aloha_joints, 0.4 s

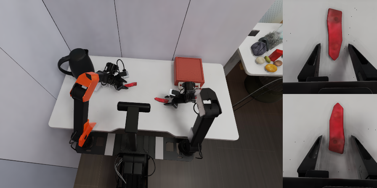R joints 5 107 -42 5 48 -67, 285 -177 12, 14 75 -64, 99 -17 1, 51. L joints -20 119 -73 12 -29 44, 388 103 13, 22 -60 -77, -94 -34 -1, 52. Camera -181 -24 961, 47 2 -88, 7 -100 2
[-0.353, 2.080, -1.267, 0.205, -0.513, 0.759, 0.55, 0.092, 1.865, -0.737, 0.079, 0.843, -1.167, 0.54]

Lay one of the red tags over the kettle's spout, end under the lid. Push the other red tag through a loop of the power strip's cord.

[-0.353, 2.080, -1.267, 0.204, -0.513, 0.759, 0.10, 0.089, 1.870, -0.741, 0.086, 0.846, -1.167, 0.09]
